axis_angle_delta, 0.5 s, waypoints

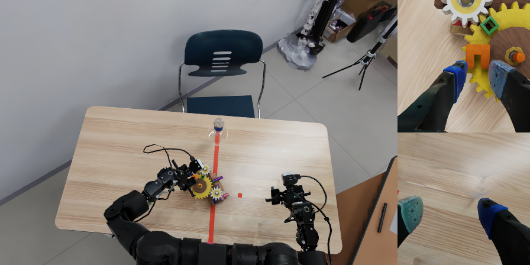R 299 -251 151, 62 16 -77, 24 -97 0, 50. L 318 94 110, 30 -40 -87, -81 -59 -1, 21. Camera -28 50 1249, 44 3 -90, 9 -100 1

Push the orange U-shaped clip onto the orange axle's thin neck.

right position: 0.0 0.0 0.0; gripper: 5.0
left position: -1.4 -1.0 -0.6; rotation: -0.93 -0.18 -0.33 2.0; gripper: 0.0
